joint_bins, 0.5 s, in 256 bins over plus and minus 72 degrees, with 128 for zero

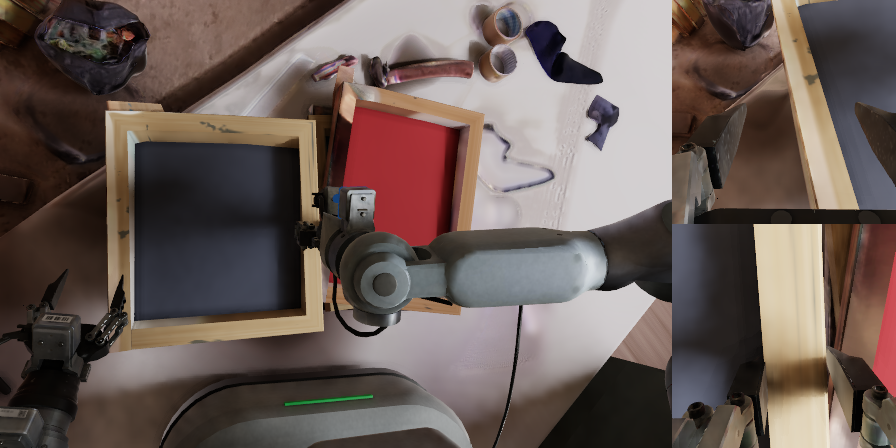R joints 1 69 -77 106 133 6 71, 346 32 189, 25 7 -97, 4 -100 -6, 37. L joints 130 -64 -56 -124 -32 10 11, 260 360 264, 78 -11 -62, -13 -99 2, 70. Camera 294 198 940, 7 -28 -96, 0 -96 28

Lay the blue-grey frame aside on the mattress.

113 145 122 102 120 133 119 0 128 128 128 128 128 128 128 175
